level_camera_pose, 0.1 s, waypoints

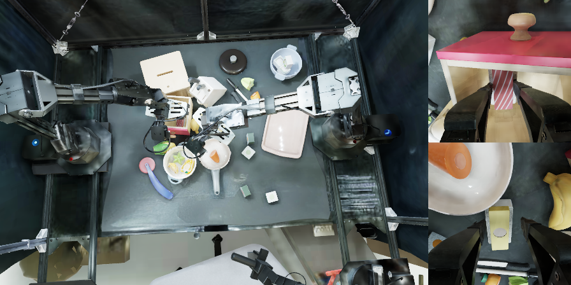R 1 934 262, 3 100 7, -75 -2 66, 40. L -132 932 319, 30 96 1, -95 29 10, 24. Camera 981, -1 97 23, 100 1 0
R500734316503600507425498566040 L467733330530596501405529510024

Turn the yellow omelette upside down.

R501735315505600508425499566040 L467733330530595501405530510000
